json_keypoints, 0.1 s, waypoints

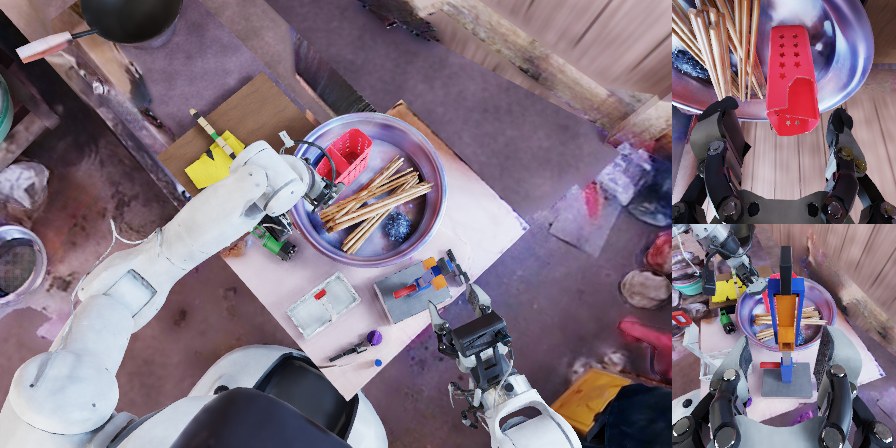R 397 -113 324, 56 79 -26, 82 -58 0, 62. L 504 192 157, 40 -12 -91, 28 96 0, 77. Camera 236 -1 1176, 19 12 -97, 51 -86 0
{"right": {"points": [330.0, -207.4, 355.7, 363.8, -89.3, 324.1, 430.6, -136.8, 324.4]}, "left": {"points": [455.1, 206.3, 265.6, 517.0, 239.1, 156.7, 490.2, 145.8, 156.7]}}

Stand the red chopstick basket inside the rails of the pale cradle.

{"right": {"points": [329.7, -207.4, 355.8, 363.7, -89.4, 324.3, 430.1, -136.9, 324.1]}, "left": {"points": [459.4, 208.7, 262.5, 518.4, 245.2, 153.0, 493.4, 150.3, 151.9]}}
